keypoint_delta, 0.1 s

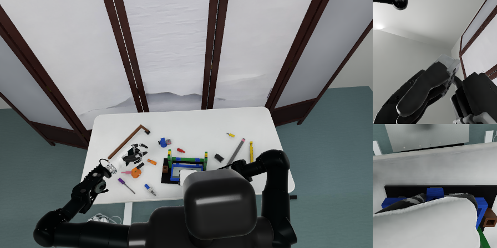R -8 1121 406, -1 99 13, -100 -2 5, 26, tips -18 139 186, -13 180 189, -25 143 149, -46 148 144, -68 151 138. L -194 915 490, 89 -41 18, -4 33 94, 26, tips 44 118 189, 45 184 194, 49 130 148, 69 134 140, 89 138 129. Camera 1182, -1 82 57, 100 1 0

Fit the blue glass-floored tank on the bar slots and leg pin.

R500500508475499502526500500i500500500 L500500500500501504500498496t500501500i500500500
